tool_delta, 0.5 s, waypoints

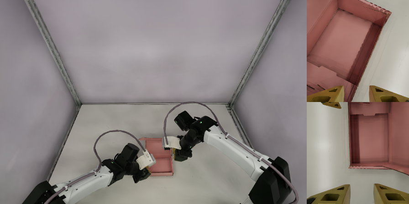R 107 686 331, -37 93 -4, -1 4 100, 20. L -23 779 297, 61 76 23, 44 -7 -90, 22. Camera 861, 0 71 70, 100 -1 0

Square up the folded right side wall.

R494478549502518502504 L514480493539506459510
